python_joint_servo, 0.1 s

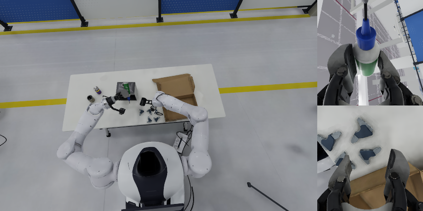R joints -5 -72 -10 -70 -13 -13 58, 493 -26 98, 12 24 -96, 93 -36 3, 58. L joints 36 -33 -32 -88 130 32 34, 509 138 384, 37 -92 15, 50 6 -86, 36. Camera 2 -45 1335, 38 -3 -93, -8 -100 -1
right.servo_j([-0.080, -1.255, -0.182, -1.222, -0.222, -0.227, 1.011])
right.gripper.move(0.058)
left.servo_j([0.623, -0.573, -0.562, -1.534, 2.270, 0.553, 0.585])
left.gripper.move(0.036)

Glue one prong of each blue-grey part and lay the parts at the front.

right.servo_j([-0.062, -1.164, -0.192, -1.268, -0.247, -0.309, 0.987])
left.gripper.move(0.022)
